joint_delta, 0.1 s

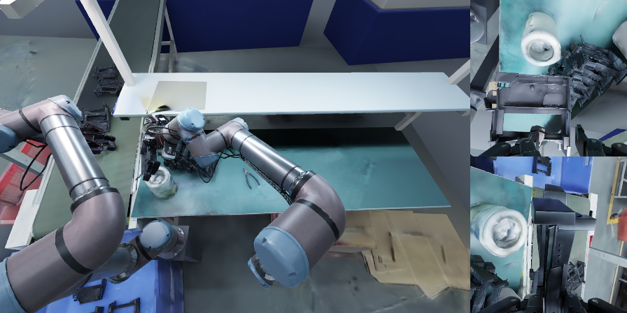R joints 130 -86 99 -140 -62 41, 315 324 371, 10 70 -71, -19 71 67, 18. L joints 130 -98 92 -60 -134 119, 300 464 418, 24 -72 -65, 94 35 -4, 45. Camera -127 -23 1032, 53 -1 -85, 3 -100 2

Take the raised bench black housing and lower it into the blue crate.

R518514511430581511482 L500500500500500500501
